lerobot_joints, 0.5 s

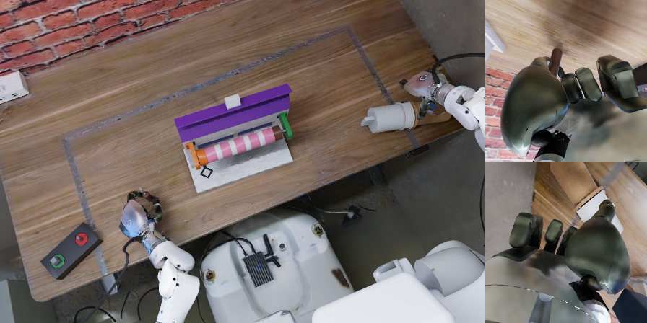R joints -83 -51 38 -113 -42 18 52, 419 -528 151, -4 2 -100, -99 11 4, 91, tips 32 -111 244, 31 -221 244, 32 -140 150, 53 -143 142, 67 -149 120. L joints 79 46 14 -129 -6 54 33, 486 305 54, 59 -39 -71, 55 83 0, 18, tips -4 152 235, -5 181 234, 4 149 142, 22 153 132, 41 163 118. Camera 101 162 1357, 28 -12 -95, -39 -92 0
{"right_j1.pos": -83.2, "right_j2.pos": -50.8, "right_j3.pos": 37.8, "right_j4.pos": -112.9, "right_j5.pos": -42.3, "right_j6.pos": 17.6, "right_j7.pos": 52.4, "right_grip.pos": 95, "right_thumb_x.pos": 32.1, "right_thumb_y.pos": -111.0, "right_thumb_z.pos": 243.8, "right_index_x.pos": 31.3, "right_index_y.pos": -221.4, "right_index_z.pos": 243.6, "right_middle_x.pos": 31.6, "right_middle_y.pos": -140.1, "right_middle_z.pos": 149.8, "right_ring_x.pos": 53.2, "right_ring_y.pos": -143.4, "right_ring_z.pos": 142.4, "right_little_x.pos": 67.0, "right_little_y.pos": -149.0, "right_little_z.pos": 119.6, "left_j1.pos": 79.0, "left_j2.pos": 46.3, "left_j3.pos": 13.7, "left_j4.pos": -128.9, "left_j5.pos": -5.9, "left_j6.pos": 54.2, "left_j7.pos": 32.7, "left_grip.pos": 19, "left_thumb_x.pos": -4.2, "left_thumb_y.pos": 151.8, "left_thumb_z.pos": 235.1, "left_index_x.pos": -5.1, "left_index_y.pos": 181.3, "left_index_z.pos": 234.4, "left_middle_x.pos": 4.1, "left_middle_y.pos": 149.4, "left_middle_z.pos": 142.3, "left_ring_x.pos": 22.1, "left_ring_y.pos": 153.1, "left_ring_z.pos": 132.1, "left_little_x.pos": 40.7, "left_little_y.pos": 162.5, "left_little_z.pos": 118.3}

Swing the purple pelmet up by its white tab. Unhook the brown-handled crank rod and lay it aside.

{"right_j1.pos": -78.1, "right_j2.pos": -56.8, "right_j3.pos": 29.9, "right_j4.pos": -104.7, "right_j5.pos": -44.2, "right_j6.pos": 15.8, "right_j7.pos": 54.4, "right_grip.pos": 98, "right_thumb_x.pos": 32.1, "right_thumb_y.pos": -111.0, "right_thumb_z.pos": 243.8, "right_index_x.pos": 31.4, "right_index_y.pos": -221.2, "right_index_z.pos": 243.6, "right_middle_x.pos": 31.6, "right_middle_y.pos": -140.1, "right_middle_z.pos": 149.8, "right_ring_x.pos": 53.2, "right_ring_y.pos": -143.4, "right_ring_z.pos": 142.3, "right_little_x.pos": 67.0, "right_little_y.pos": -149.0, "right_little_z.pos": 119.6, "left_j1.pos": 79.0, "left_j2.pos": 46.3, "left_j3.pos": 13.7, "left_j4.pos": -128.9, "left_j5.pos": -5.9, "left_j6.pos": 54.2, "left_j7.pos": 32.7, "left_grip.pos": 0, "left_thumb_x.pos": -4.2, "left_thumb_y.pos": 151.7, "left_thumb_z.pos": 235.1, "left_index_x.pos": -5.0, "left_index_y.pos": 181.3, "left_index_z.pos": 234.4, "left_middle_x.pos": 4.1, "left_middle_y.pos": 149.4, "left_middle_z.pos": 142.3, "left_ring_x.pos": 22.1, "left_ring_y.pos": 153.1, "left_ring_z.pos": 132.1, "left_little_x.pos": 40.7, "left_little_y.pos": 162.5, "left_little_z.pos": 118.3}
